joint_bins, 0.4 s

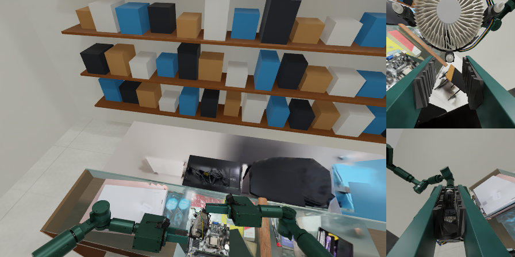R joints -92 88 96 -60 103 85 -82, 347 -65 277, 3 100 8, 75 4 -67, 11. L joints 74 90 -67 -57 -97 59 64, 275 28 204, -10 -98 -17, -75 -4 66, 30. Torso joints 152. Base. Camera 59 -2 948, 73 -1 -69, -1 -100 0

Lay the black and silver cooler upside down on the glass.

128 128 128 128 128 128 128 0 127 131 129 131 129 126 129 95 128 128 128 128
